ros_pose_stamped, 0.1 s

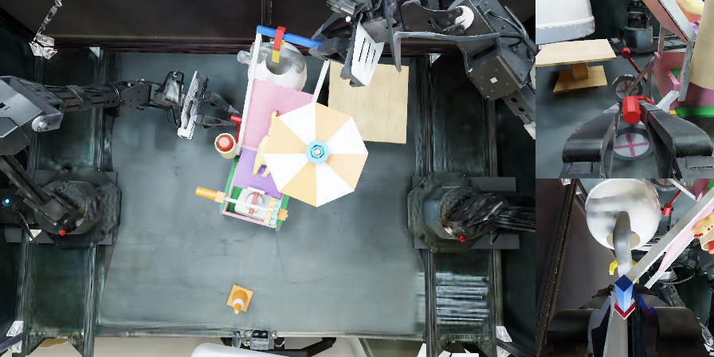R 271 -80 347, 18 68 -71, -97 26 1, 15. L 210 74 113, -26 -97 0, -97 26 0, 17. Camera 11 3 855, 8 -1 -100, 1 -100 2
right_pose: {position: {x: 0.2713, y: -0.0795, z: 0.3468}, orientation: {x: -0.563, y: 0.735, z: 0.233, w: 0.298}}
right_gripper: {position: 0.0146}
left_pose: {position: {x: 0.2104, y: 0.0743, z: 0.1132}, orientation: {x: 0.431, y: -0.561, z: 0.431, w: 0.561}}
left_gripper: {position: 0.0166}

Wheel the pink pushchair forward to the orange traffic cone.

right_gripper: {position: 0.0138}
left_pose: {position: {x: 0.1955, y: 0.0780, z: 0.1168}, orientation: {x: 0.431, y: -0.561, z: 0.431, w: 0.561}}
left_gripper: {position: 0.0163}
